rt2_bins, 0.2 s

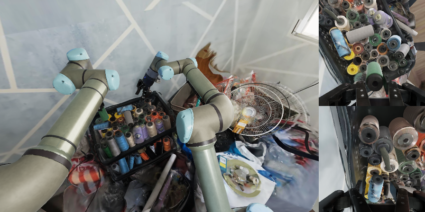R 732 133 199, -17 55 -82, -91 -41 -9, 57. L 560 331 302, 2 0 -100, -100 9 -1, 36. Camera -50 47 905, 69 -4 -72, -10 -99 -3

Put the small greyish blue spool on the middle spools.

0 136 110 141 113 112 134 90 128 128 128 128 128 128 254
